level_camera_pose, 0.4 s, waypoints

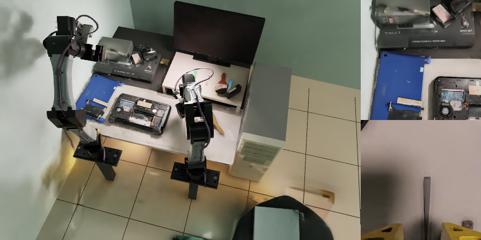R 27 1226 757, -9 99 12, 87 2 50, 26. L -365 909 854, 16 78 60, 97 -2 -23, 94. Camera 1284, 0 86 51, 100 0 0
R507807439491599512587502550026 L409727463516578560597498477094

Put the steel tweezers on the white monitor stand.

R508810438493599510587501549026
